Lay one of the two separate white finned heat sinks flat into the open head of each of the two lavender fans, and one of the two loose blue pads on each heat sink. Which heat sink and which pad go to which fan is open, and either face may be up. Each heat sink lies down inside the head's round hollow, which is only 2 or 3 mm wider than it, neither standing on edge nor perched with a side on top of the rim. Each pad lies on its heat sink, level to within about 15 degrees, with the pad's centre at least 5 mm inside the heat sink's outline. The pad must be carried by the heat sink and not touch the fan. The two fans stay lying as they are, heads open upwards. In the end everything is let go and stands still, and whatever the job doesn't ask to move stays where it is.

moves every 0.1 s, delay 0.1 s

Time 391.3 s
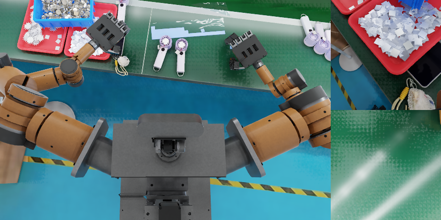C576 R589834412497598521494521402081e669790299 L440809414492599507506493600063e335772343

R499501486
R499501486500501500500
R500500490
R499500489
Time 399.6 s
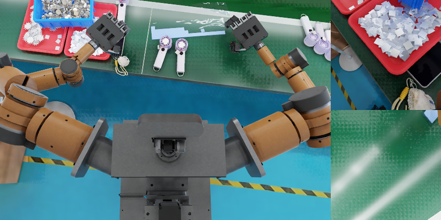C576 R590829435497598521497521402081e672786324 L440809414492599507506493600063e335772343

R500501502
R500501502
R500501502
R500501501
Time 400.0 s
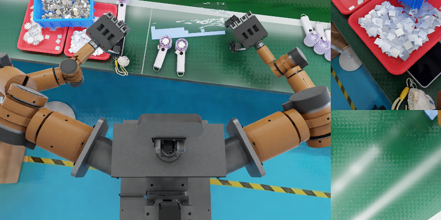C576 R590830436497598521497521402081e672786325 L440809414492599507506493600063e335772343

R500501501
R500502502
R500502502
R499501502
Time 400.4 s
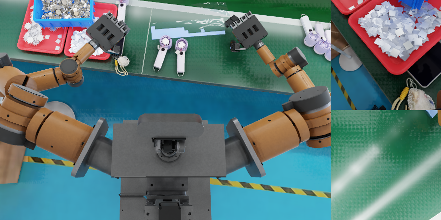C576 R590830437497598521497521402081e672786326 L440809414492599507506493600063e335772343

R499501502
R500501501
hold
hold
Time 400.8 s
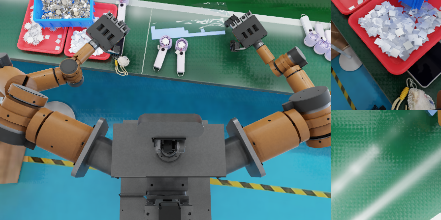C576 R590831437497598521497521402081e671787326 L440809414492599507506493600063e335772343

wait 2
R500503501
R500506502
R500506500
R499506498
R500505497
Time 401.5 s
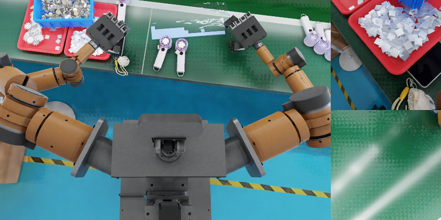C576 R589833437496598521497521402081e670787325 L440809414492599507506493600063e335772343

R500503496
R500502494
R500501492
R500500489
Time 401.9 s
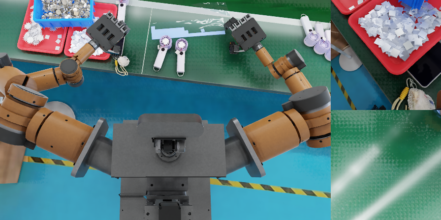C576 R590834435497598521497521402081e670788323 L440809414492599507506493600063e335772343

R500500486
R500501492
R500501492
R500500488
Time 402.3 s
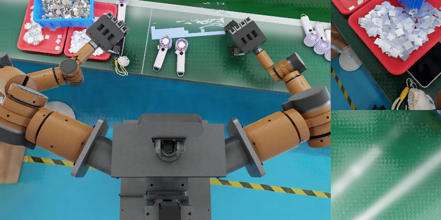C576 R590834430497598521497521402081e671788319 L440809414492599507506493600063e335772343

R500501488499501500500
R500501488
R499500486500501500500
R500500487
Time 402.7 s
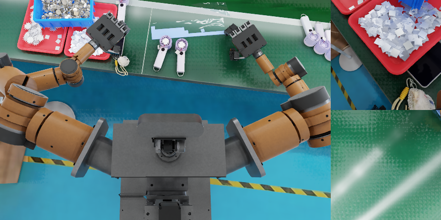C576 R590834425497598521496521402081e671789314 L440809414492599507506493600063e335772343

R500501487
R499501487500501500500
R499501487
R499501487
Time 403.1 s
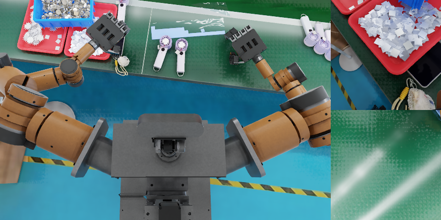C576 R589834419497598521495521402081e671790308 L440809414492599507506493600063e335772343

R500501487500501500500
R500501487
R499500487
R499500487499501500500
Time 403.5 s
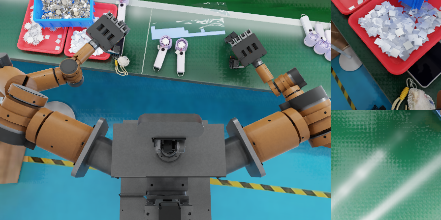C576 R589834414498598521494521402081e670790302 L440809414492599507506493600063e335772343

R500501488
R499501487
R499500486500501501500
R500500487
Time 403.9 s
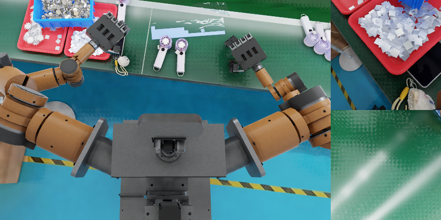C576 R589834408497598521493521402081e669790296 L440809414492599507506493600063e335772343

R500501488
R499501487500501499500
R499501487
R499501488
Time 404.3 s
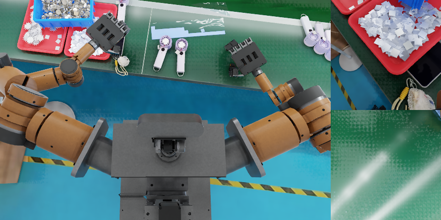C576 R589834402498598521492521403081e668790290 L440809414492599507506493600063e335772343

R499501489
R499500490500501501500
R500500492
R500501492
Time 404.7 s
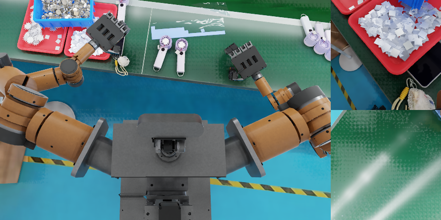C576 R588834398497598521491521403081e667789286 L440809414492599507506493600063e335772343

R500501492
R499500493
R499500494500501499500
R500501494
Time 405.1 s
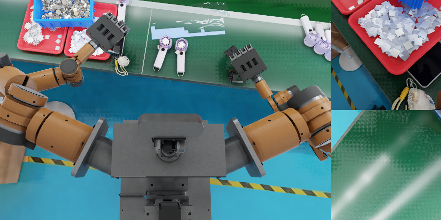C576 R588834395498598522490521403081e666789283 L440809414492599507506493600063e335772343

R500500495
R500500497
R500500497
R500500496
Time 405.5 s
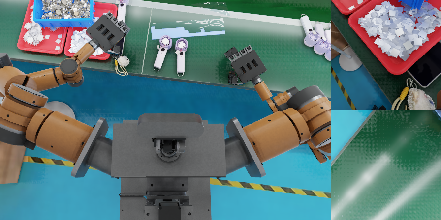C576 R588834394498598521490521403081e666788280 L440809414492599507506493600063e335772343

R500501496
R500501497
R500500497
R500500497
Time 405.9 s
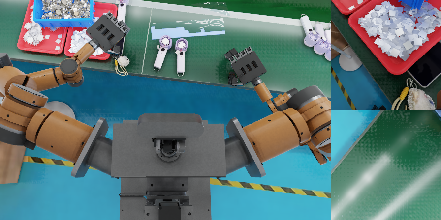C576 R588834392498598521490521403081e665788279 L440809414492599507506493600063e335772343

R500500498
R500500498500501500500
R500500498
R500500498
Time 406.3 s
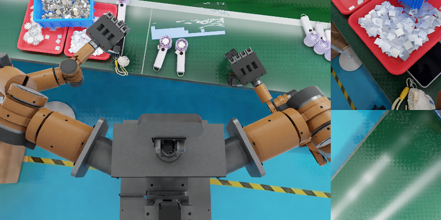C576 R588834391498598521489521403081e665788278 L440809414492599507506493600063e335772343

R500500498
R500500497
R500500497
R500500498
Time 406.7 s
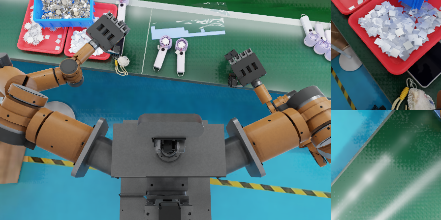C576 R588834390498598521489521403081e665788277 L440809414492599507506493600063e335772343

hold
R500500499
R500500498
hold
hold
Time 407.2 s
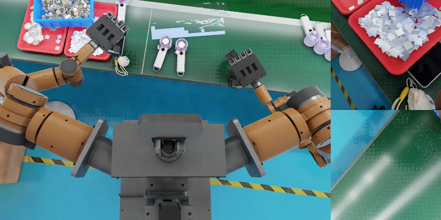C576 R588834389498598521489521403081e664787276 L440809414492599507506493600063e335772343

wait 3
R500499497
R499499495
R499500492
R499500490
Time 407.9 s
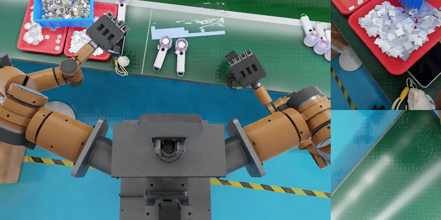C576 R587833387498598522489521403081e664787274 L440809414492599507506493600063e335772343

R499500489
R499500489
R499500491
R499500493
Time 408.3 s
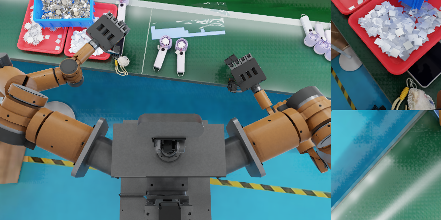C576 R587833383498598521489521403081e663785270 L440809414492599507506493600063e335772343

R499501496
R500501498
hold
hold
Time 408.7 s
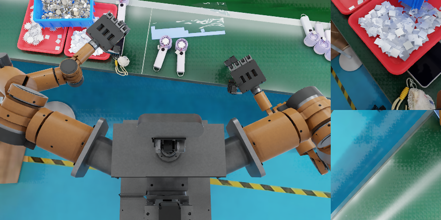C576 R587833382498598521489521403081e663785269 L440809414492599507506493600063e335772343

R500497501
R500495502
R500493501
R500492500
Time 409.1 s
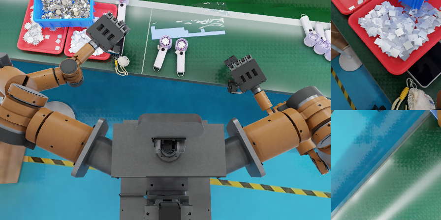C576 R587831382498598521489521403081e664784269 L440809414492599507506493600063e335772343

R500495496500500500472
R500499492500500500472
R500500492
R500500493
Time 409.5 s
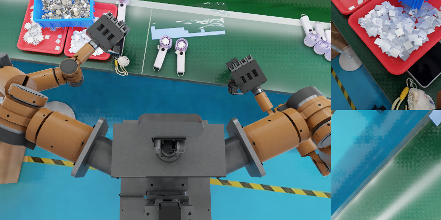C576 R587830379498598521489521403053e664783267 L440809414492599507506493600063e335772343

R500500493501500500500
R500500494
R500500495e504497499
R500499495e504497500
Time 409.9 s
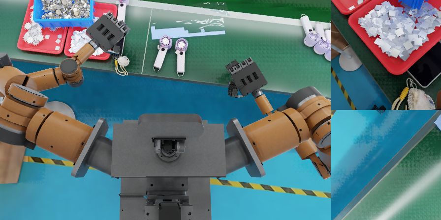C576 R587830377499597522489522403053e663782264 L440809414492599507506493600063e335772343

R500500496
R500500497502500500485
R500500497503500500485
R500500496
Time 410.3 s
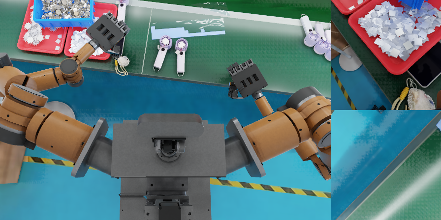C576 R587830375498597525489524404037e664781263 L440809414492599507506493600063e335772343

R500500496502500500500
R500500497
R500500498501500499500
R500500498502500499500
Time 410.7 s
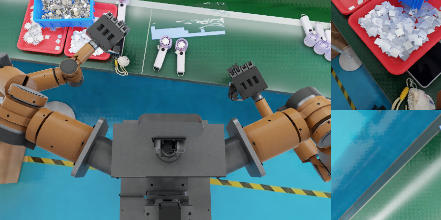C576 R587830374499596527490527404038e663780262 L440809414492599507506493600063e335772343

R500500497
R500500497501500500500
R500500498502500500500
R500500498e502500501
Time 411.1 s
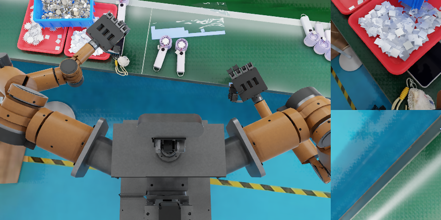C576 R587830373499595530490530405038e662780261 L440809414492599507506493600063e335772343

R500500498501500500500e503500502
R499500497502500500500
R499500497
R500500498501500500500
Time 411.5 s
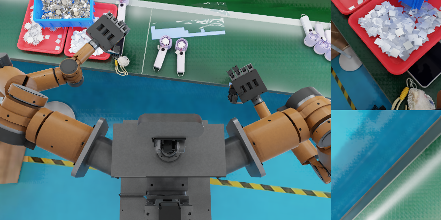C576 R587829372499595532489531406038e662780260 L440809414492599507506493600063e335772343

hold
hold
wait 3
R497504496507500499500
R494508493514500498500
